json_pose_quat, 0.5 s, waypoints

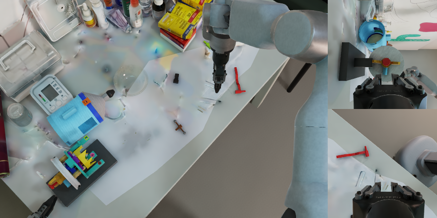R 439 -415 110, -26 15 -95, -70 64 30, 24. L 440 185 121, 38 -92 -2, 1 -1 100, 25. Camera 126 24 1280, 28 -21 -94, -59 -81 0
{"right": {"position": [0.439, -0.415, 0.110], "rotation": [0.090, 0.403, -0.902, -0.126], "gripper": 0.024}, "left": {"position": [0.440, 0.185, 0.121], "rotation": [0.688, 0.699, 0.140, 0.135], "gripper": 0.025}}

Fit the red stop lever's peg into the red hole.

{"right": {"position": [0.420, -0.486, 0.063], "rotation": [0.110, 0.494, -0.860, 0.062], "gripper": 0.020}, "left": {"rotation": [0.688, 0.700, 0.140, 0.134], "gripper": 0.026}}
